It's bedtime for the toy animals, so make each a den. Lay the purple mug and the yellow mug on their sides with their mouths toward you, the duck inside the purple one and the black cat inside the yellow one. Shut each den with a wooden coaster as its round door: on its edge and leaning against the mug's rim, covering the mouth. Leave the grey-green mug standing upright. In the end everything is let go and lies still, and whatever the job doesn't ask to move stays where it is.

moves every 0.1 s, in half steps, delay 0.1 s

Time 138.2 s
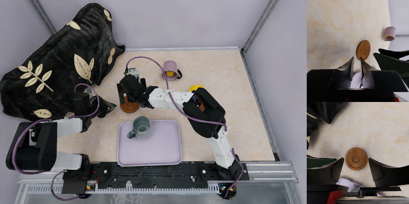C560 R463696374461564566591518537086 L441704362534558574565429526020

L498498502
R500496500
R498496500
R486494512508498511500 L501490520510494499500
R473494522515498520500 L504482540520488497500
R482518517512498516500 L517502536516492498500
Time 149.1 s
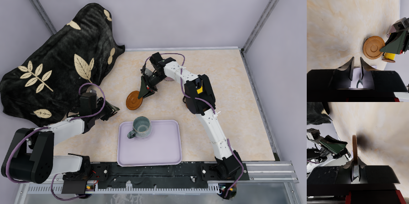C560 R474701373422557473556582512012 L445703355529567568568435535019

R494402545549486533490 L509430464499502492500
R501390550558484538490 L515422490509502491500
R516382554566482539490 L522412511521504489500
R528372554573480542490 L526400523526504486500
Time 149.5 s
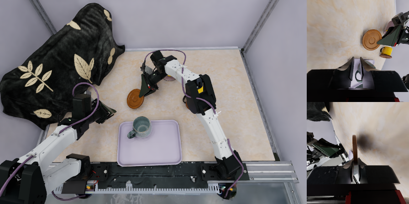C560 R476700375422558476553581524012 L444695349529567568568435535019

R540374555575480542490 L524416525524504486500
R544386554575478542490 L522434523516504488500
R549400558576478539490 L519454519511504490500
R551410559576476539490 L519460517509504491500
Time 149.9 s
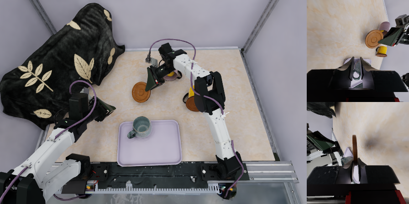C560 R485692380420558484545576546012 L445688349530562573568432529019

R553416559576476539490 L519460519509502491500
R553412561577474541490 L519460519509502491500
R553414561577474541490 L517464518509502491500
R551412559579474543490 L512478512505502493500
